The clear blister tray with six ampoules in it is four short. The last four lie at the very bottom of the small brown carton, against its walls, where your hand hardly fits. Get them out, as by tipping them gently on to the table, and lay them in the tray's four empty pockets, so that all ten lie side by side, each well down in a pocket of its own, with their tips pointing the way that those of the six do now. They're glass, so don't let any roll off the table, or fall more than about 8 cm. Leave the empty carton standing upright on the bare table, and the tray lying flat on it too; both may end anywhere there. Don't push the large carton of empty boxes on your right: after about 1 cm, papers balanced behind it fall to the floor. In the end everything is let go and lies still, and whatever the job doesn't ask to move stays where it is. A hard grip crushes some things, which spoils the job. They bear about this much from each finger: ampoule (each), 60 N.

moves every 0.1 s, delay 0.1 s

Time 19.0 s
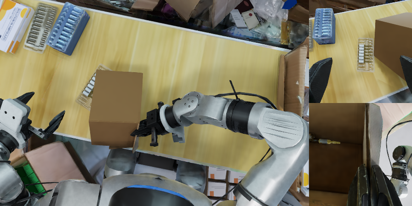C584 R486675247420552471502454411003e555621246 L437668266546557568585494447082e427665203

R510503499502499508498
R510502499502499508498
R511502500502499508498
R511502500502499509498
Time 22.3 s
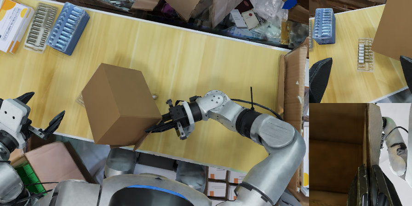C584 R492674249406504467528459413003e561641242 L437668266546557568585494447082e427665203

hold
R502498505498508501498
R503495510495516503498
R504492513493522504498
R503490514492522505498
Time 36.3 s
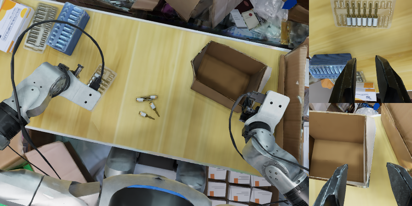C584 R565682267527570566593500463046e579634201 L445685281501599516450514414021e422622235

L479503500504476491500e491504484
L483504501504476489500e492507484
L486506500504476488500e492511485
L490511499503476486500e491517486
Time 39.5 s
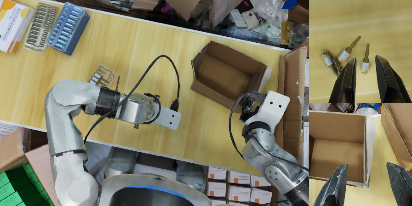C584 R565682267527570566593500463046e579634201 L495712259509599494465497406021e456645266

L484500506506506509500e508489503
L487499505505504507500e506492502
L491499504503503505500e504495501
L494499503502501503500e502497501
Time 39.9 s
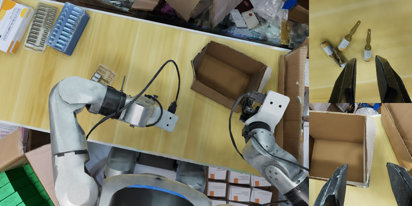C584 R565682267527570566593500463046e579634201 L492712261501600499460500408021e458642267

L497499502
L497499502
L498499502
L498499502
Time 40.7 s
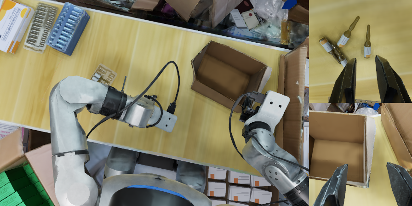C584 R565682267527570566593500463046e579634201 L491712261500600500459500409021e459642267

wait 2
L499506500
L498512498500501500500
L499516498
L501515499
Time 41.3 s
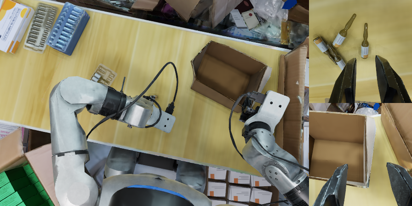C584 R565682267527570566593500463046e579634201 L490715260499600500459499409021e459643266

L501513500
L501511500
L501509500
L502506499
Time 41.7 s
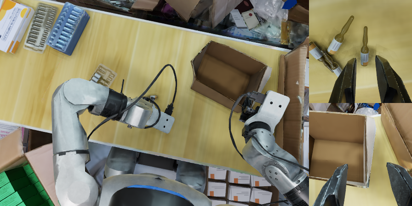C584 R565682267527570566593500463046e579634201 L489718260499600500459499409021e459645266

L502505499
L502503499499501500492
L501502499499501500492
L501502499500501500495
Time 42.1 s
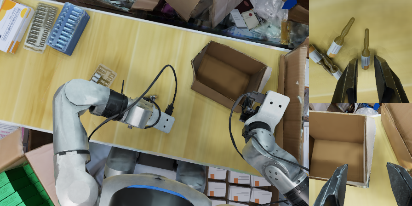C584 R565682267527570566593500463046e579634201 L490719260499600500459499409014e459646266

L502501500
hold
hold
L501501499500500499493
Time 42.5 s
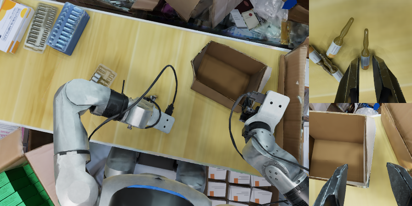C584 R565682267527570566593500463046e579634201 L490719260498600500458499409013e459646266

L501501499500500499493
hold
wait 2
L501498500
L501495500
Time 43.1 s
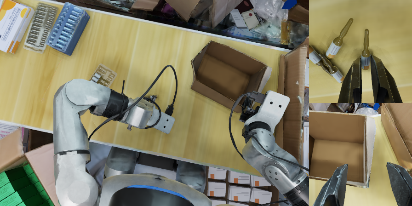C584 R565682267527570566593500463046e579634201 L490719260499600500458499409009e459645266

L500489499
L499484499
L498481500
L499481499
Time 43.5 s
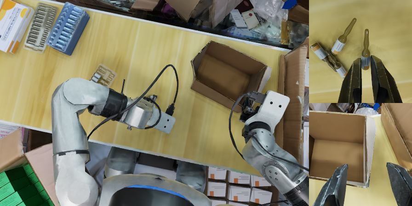C584 R565682267527570566593500463046e579634201 L491715261500600501458501409009e459644266

L499481499
L499487499
L498493499
L498497499
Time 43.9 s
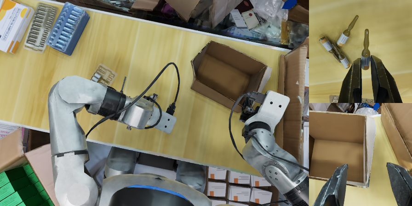C584 R565682267527570566593500463046e579634201 L491711260500600501458501409009e458641267

L498498500
L499498501
L499498501
hold
hold
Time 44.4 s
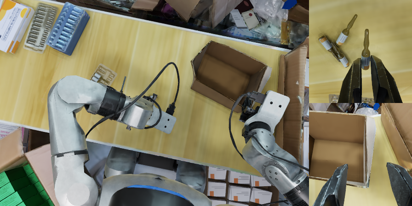C584 R565682267527570566593500463046e579634201 L490711260500600501458501409009e458641267

hold
hold
L501500501e499500500
L502501504499498497500e494501499
L505502508499496493500e487502498
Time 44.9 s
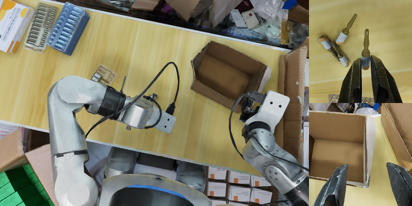C584 R565682267527570566593500463046e579634201 L490711260499600499459499409009e457641266

L508504513499495488500e480504495
L507503518499495485500e475505493
L503502524500495485500e470504490
L497500527502497485500e469504488
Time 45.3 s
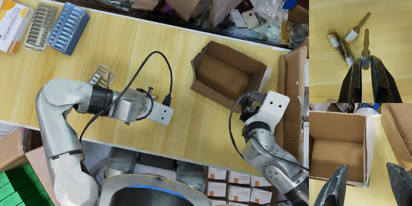C584 R565682267527570566593500463046e579634201 L490712266514599498467502405009e449642264

L488500528504500488500e468503485
L477499528506504491500e466501482
L467499524506507495500e468499479
L458500517506510500500e470496478
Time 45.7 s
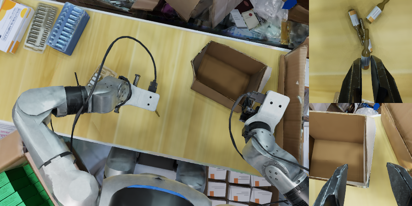C584 R565682267527570566593500463046e579634201 L482712275524597502469509406009e437642258

L451500510505512505500e473494477
L444501503503514510500e476493477
L441500498501514513500e479492478
L443500494500513514500e483491480
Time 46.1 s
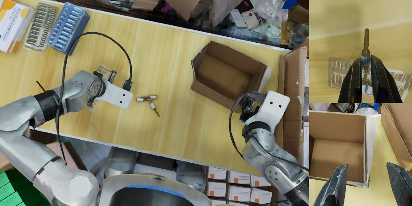C584 R565682267527570566593500463046e579634201 L462713277514599502456508411009e428639250

L449499491499511514500e487491483
L459499491498509512500e491493487
L472500493498506508500e494496492
L486501496499503504500e497498496
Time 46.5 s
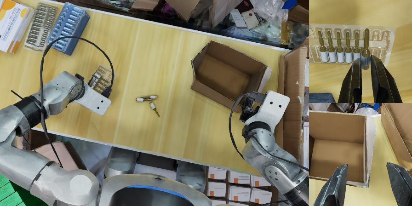C584 R565682267527570566593500463046e579634201 L447712274501600500446501416009e424637245

L493501497
L496501497
L497501497
L497502497
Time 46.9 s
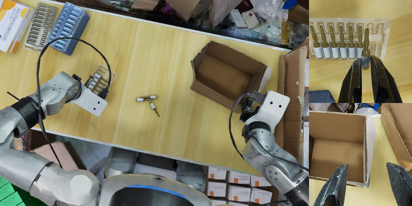C584 R565682267527570566593500463046e579634201 L447712274500600500445500416009e423636245

L497502498
L497501498
L498501498
L499501499
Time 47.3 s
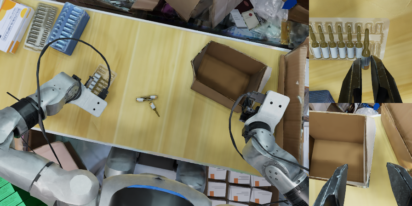C584 R565682267527570566593500463046e579634201 L446712274500600500445500416009e423636245

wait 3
L499505499
L498510499500501500500
L498512500
L499508501
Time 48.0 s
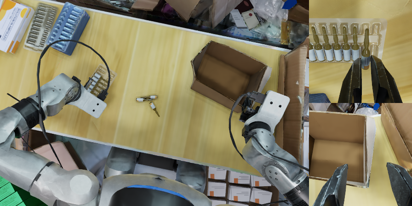C584 R565682267527570566593500463046e579634201 L445715273499600499444499417009e424637245

L499506501
L500506500
L501505500
L501503500
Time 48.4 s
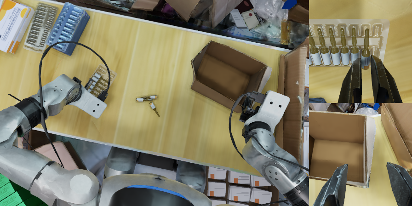C584 R565682267527570566593500463046e579634201 L445717273499600499444499417009e424639245

L500502501
hold
L500501500500501500506
L501500500500501500506
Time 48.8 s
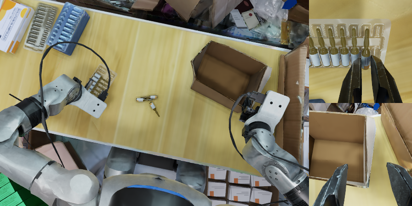C584 R565682267527570566593500463046e579634201 L445717273499600499444499417009e424639246

hold
hold
hold
hold
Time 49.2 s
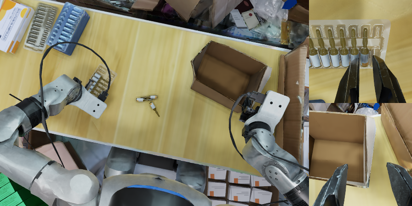C584 R565682267527570566593500463046e579634201 L445717273499600499444499417013e424639246

L500494500
L500488501
L501489500
L501488501500500499506
L501485501500500499506
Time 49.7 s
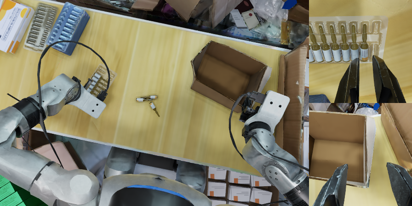C584 R565682267527570566593500463046e579634201 L444714273498600500443499418016e423637245

L501481501
L503487500
L503494500
L503498500
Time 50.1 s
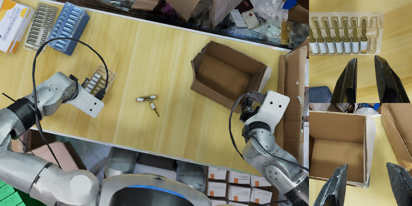C584 R565682267527570566593500463046e579634201 L444710274498600500443499418018e423635244

L502498500
L502498500
L502498501
hold
hold
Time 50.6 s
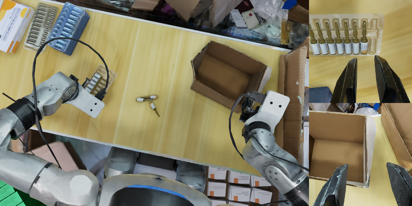C584 R565682267527570566593500463046e579634201 L445710274499600500443499418018e423635244

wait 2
L503501500e501501502
L514504502499503499500e505506508
L529508502498506499500e511512516
L544510502498509499500e518517523
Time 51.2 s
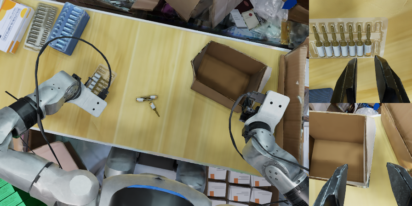C584 R565682267527570566593500463046e579634201 L451711274502600499440500420018e425637247

L551509502499510500500e524518527
L560508498499513500500e531519530
L563505494500514501500e538517530
L561501490501514502500e542514527
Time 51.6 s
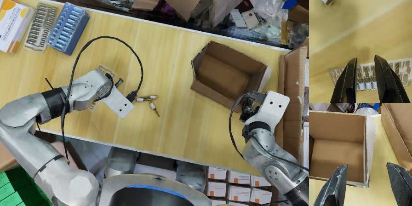C584 R565682267527570566593500463046e579634201 L472713274503600496429500430018e435643256

L558498486502514503500e544512523
L552496484502514503500e543509518
L543495485503512502500e539505513
L532495487503510502500e531502509
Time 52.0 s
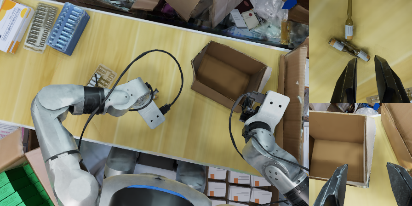C584 R565682267527570566593500463046e579634201 L493712268501600496417499444018e449647263

L519497492503506501500e520501505
L509498496502503501500e510501502
L503499500
L503499501
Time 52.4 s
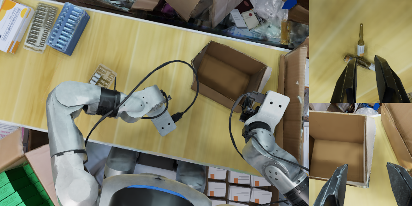C584 R565682267527570566593500463046e579634201 L496711266499600498415498447018e455647265

L503499501
L503499501
L503499501
L503499501
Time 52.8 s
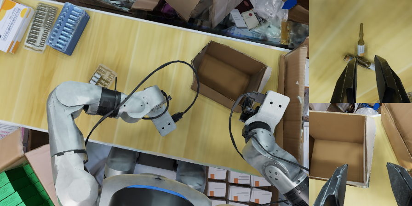C584 R565682267527570566593500463046e579634201 L497711266499600498415498447018e455647265

L502499501
hold
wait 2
L501506501
L501512502500501500500
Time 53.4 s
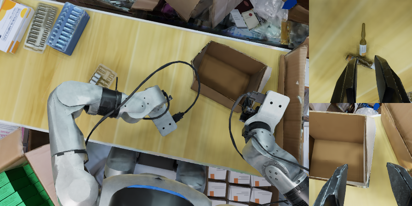C584 R565682267527570566593500463046e579634201 L497711266499600499415499448018e456648265

L501517502
L500516501500502500500
L499514500
L499513500
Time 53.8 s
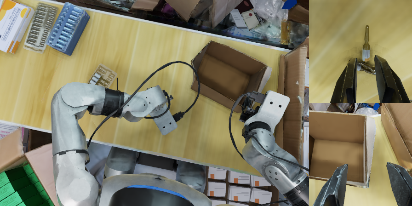C584 R565682267527570566593500463046e579634201 L498716267500600500414500449018e457650264

L499511499
L499510499
L499507499
L499505498
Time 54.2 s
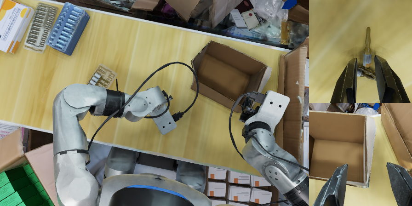C584 R565682267527570566593500463046e579634201 L498719267500600500414500449018e457651264

L499504498499500500494
L499503497499500500494
L499503498
L499502498
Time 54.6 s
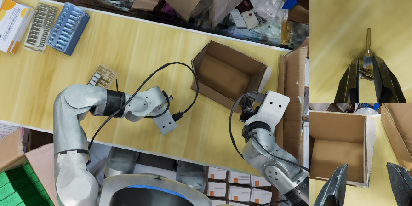C584 R565682267527570566593500463046e579634201 L498719267500600500414500449014e457652264

L499502498
L499502498
L499501498499500500492
L499501498499500500492
hold
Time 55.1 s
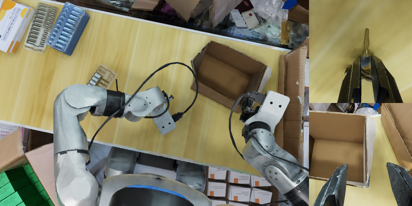C584 R565682267527570566593500463046e579634201 L497719267499600499414499449009e457652264

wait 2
L500498499
L500495499
L500490499
L500484501
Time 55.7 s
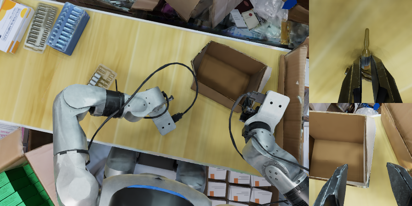C584 R565682267527570566593500463046e579634201 L497719266500600499413500451009e457651264

L501480503
L501479502
L501480501
L502485501
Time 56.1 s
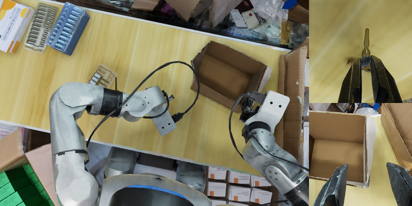C584 R565682267527570566593500463046e579634201 L497713266500600499413500451009e456649265

L501491501
L501495502
L501496503
L501496503
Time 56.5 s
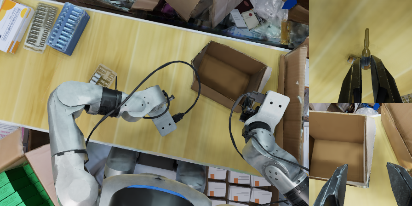C584 R565682267527570566593500463046e579634201 L498712266500600499413500450009e456647265

L501496503
L501497502
L500498501
hold
hold
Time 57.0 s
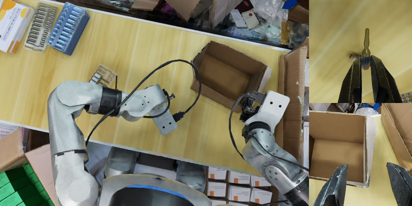C584 R565682267527570566593500463046e579634201 L498711267500600499413500450009e455647265

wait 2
L497501504500499501500e499500500
L489503514500495501500e492499499
L476506527500489501500e483498496
L461508537499484501500e475498493
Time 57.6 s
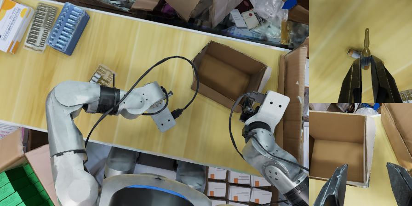C584 R565682267527570566593500463046e579634201 L494711272499600500417499444009e452646264

L449508542498481500500e470497491
L440505543499479500500e469496488
L435502539500480499500e470494487
L438499531501482498500e475494487
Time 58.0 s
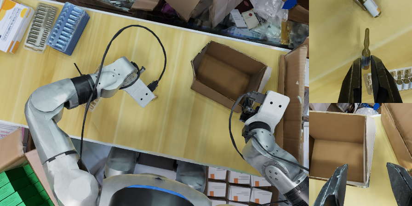C584 R565682267527570566593500463046e579634201 L473713286497600499433497426009e443645261

L446496523501485498500e479494488
L464497513501490499500e487497492
L483498506500495499500e495499496
L493500502
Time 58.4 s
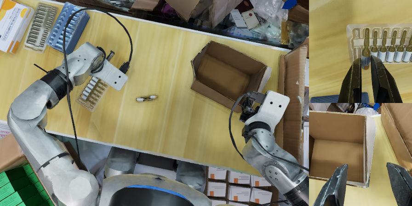C584 R565682267527570566593500463046e579634201 L459712292499600500444499417009e437643258

L496501500
L497502500
L497502499
L497501500
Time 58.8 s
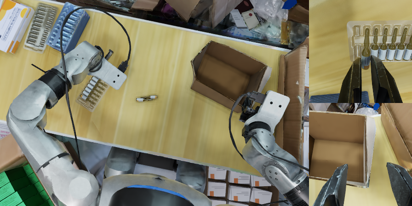C584 R565682267527570566593500463046e579634201 L458712292499600500444499417009e436643258

L499501499
hold
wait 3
L498505501
L497509502
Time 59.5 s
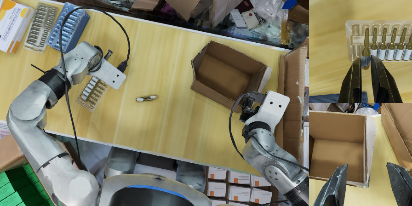C584 R565682267527570566593500463046e579634201 L458713292499600499445499417009e437644258

L498512503
L499508502
L499507501
L499506500
